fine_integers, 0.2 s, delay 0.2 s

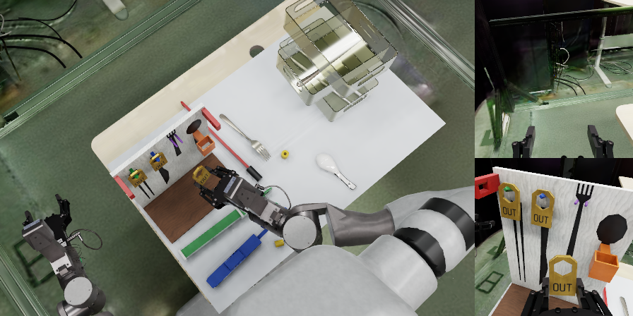R 362 -84 215, 91 27 -30, 31 -95 8, 34. L 577 246 120, 95 -13 -27, -14 -99 -3, 70. Camera 109 34 1206, 23 -20 -95, -64 -77 0
36174,-8389,21487,-24007,-4545,-17808,3398,57730,24577,11965,24441,-1979,18579,7020

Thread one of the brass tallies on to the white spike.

34390,-8912,17943,-25099,-7112,-15251,0,57730,24577,11965,24441,-1979,18579,7020
